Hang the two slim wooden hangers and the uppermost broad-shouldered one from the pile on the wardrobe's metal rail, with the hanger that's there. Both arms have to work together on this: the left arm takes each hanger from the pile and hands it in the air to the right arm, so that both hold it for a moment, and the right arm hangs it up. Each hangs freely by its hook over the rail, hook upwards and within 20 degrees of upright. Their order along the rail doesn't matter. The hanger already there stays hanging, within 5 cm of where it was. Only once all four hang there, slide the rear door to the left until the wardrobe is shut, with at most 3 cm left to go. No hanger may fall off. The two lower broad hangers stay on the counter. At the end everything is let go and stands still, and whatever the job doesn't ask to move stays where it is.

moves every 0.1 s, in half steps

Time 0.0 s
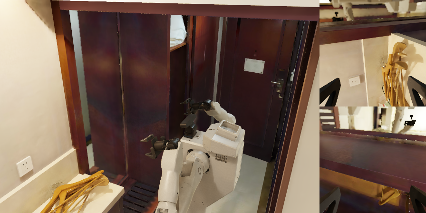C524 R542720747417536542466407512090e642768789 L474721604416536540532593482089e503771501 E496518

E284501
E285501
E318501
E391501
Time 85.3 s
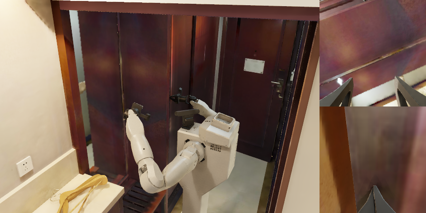C524 R518734842404497527527500596000e652803801 L462692680515524596465592482054e487735541 E457518

R456520437500482494500
R464518444500486494500e497484509
R458518450499488496500
R442528446498488493500e492466523
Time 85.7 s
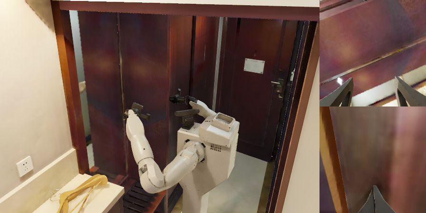C524 R514733833402496518518501598000e651802802 L462692679515524596465592482054e487735540 E457518

R444520447501488492500
R428530452499490491500e489450532
R428522439503486491500e488446536
R409530437501486490500e485434544
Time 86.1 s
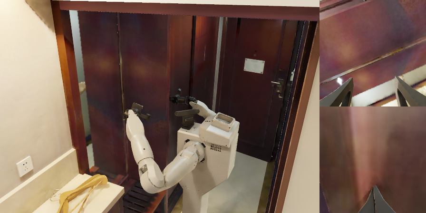C524 R514733833402495519519502598000e651803802 L462692679515524596465592482054e487735540 E457518

R413524434504484489500e484430545
R399528432504484489500e481424550
R400522428506484487500e480420552
R390528420504482489500e477416556
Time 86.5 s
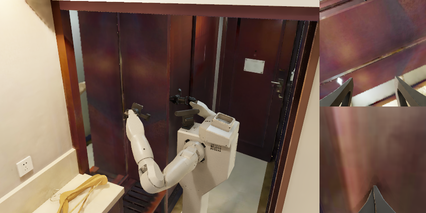C524 R515734834402495519519503598000e651804801 L462692680515524596465592482054e487735540 E457518

R389522416506482487500e476410559
R389526411506480487500e478412558
R391520412509482486500e475408559
R377524407507480486500e474400565
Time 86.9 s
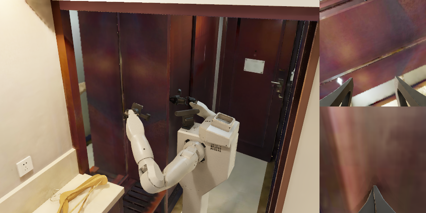C524 R515735834402495520520505598000e651804801 L462692679515524596465592482054e487735540 E457518

R382516411509480486500e473398567
R368520409509478486500e472390571
R374514412511478487500e469388572
R361518410511478487500e467382578
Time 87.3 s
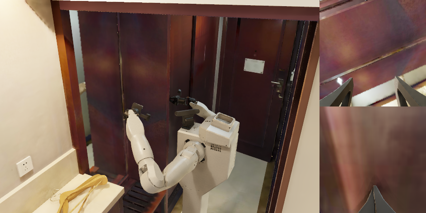C524 R515735835402495521521506598000e651805801 L462692680515524596465592482054e487735540 E457518

R367510412513478486500e467378578
R359514412511476487500e467376580
R359508412513478486500e465372583
R355510410513476487500e463370583
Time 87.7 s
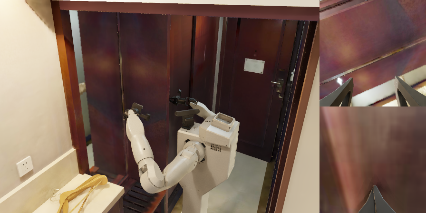C524 R515736835402495521521507598000e651805800 L462692680515524596465592482054e487735541 E457518

R357506411515476486500e463368584
R351510411513476487500e462366586
R351502411516476484500e461360590
R348504413515476488500e462362588
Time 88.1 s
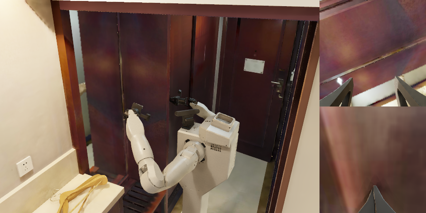C524 R515737836403495522521508597000e651806800 L462692679514524596465592482054e487735540 E457518

R500500500500500500500 B500500500
R500500500
R501494498
R502496501
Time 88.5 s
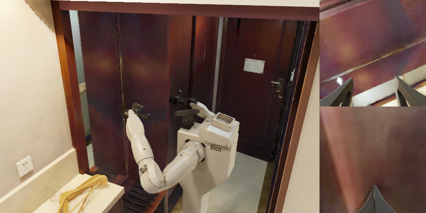C524 R515737836402495522521509597000e651807799 L462692679514524596465592482054e488735540 E457518

hold
hold
R517498493
R532498486
R568500468500502500514
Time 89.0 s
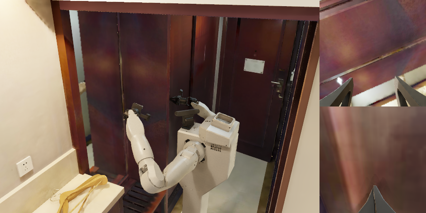C524 R520735834402495521521507597001e652809797 L462692679514524596465592482054e488735540 E457518

R592508460498502499510
R595510459499500502538e554540423
R579514468497502501529e558520429
R553516476497500497528
